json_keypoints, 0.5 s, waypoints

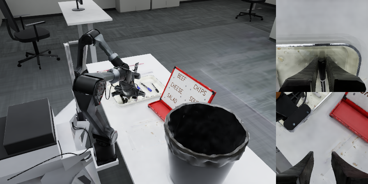R 207 -90 165, 33 33 -88, 71 -70 0, 34. L 223 97 15, 0 1 -100, -100 -2 0, 15. Camera -132 -993 840, 32 77 -55, 92 -38 -1
{"right": {"points": [167.2, -130.1, 270.8, 187.6, -71.3, 164.8, 225.7, -109.0, 164.7]}, "left": {"points": [223.0, 96.0, 134.7, 205.4, 96.4, 14.7, 240.0, 97.0, 14.6]}}

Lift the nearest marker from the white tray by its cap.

{"right": {"points": [169.1, -102.8, 270.8, 190.5, -43.6, 165.2, 228.0, -81.6, 165.0]}, "left": {"points": [225.7, 96.5, 155.6, 212.9, 97.2, 35.9, 232.8, 98.3, 35.4]}}
